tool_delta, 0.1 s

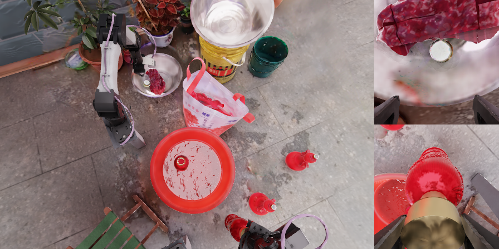R 210 736 -163, 0 100 1, -46 1 -89, 47. L -287 1007 699, 0 100 -2, 10 -2 -99, 67. Camera 1167, 0 95 32, 100 0 0

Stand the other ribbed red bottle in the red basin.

R477483501499499500455 L506519488500500508511
